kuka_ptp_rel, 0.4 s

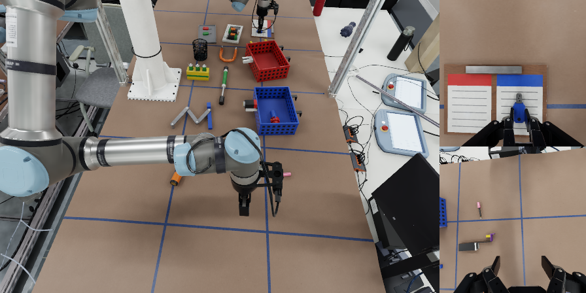R joints 90 -94 101 -86 137 9, 484 -780 256, 10 5 -99, -3 -100 -5, 87. L joints -59 -110 -68 -121 -127 -39, 595 568 19, 0 1 -100, -4 -100 -1, 26. Camera 416 -1124 1014, -3 58 -82, 100 6 1

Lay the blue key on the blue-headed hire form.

R: GRIP(87.6)
L: PTP_REL {A1 -0.02, A2 -0.08, A3 0.15, A4 -0.07, A5 -0.14, A6 0.02}
L: GRIP(46.1)
